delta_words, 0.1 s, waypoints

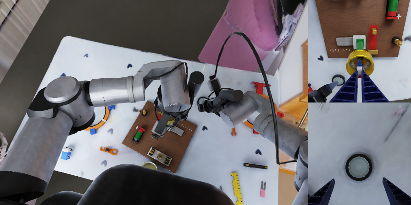R 247 849 337, -14 86 48, 96 0 27, 80. L 60 731 240, 1 100 1, -88 0 48, 8. Camera 915, 0 93 37, 100 0 0

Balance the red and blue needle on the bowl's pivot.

R right 1 ccw 1 open 1 L down 6 near 1 tipleft 1 close 8
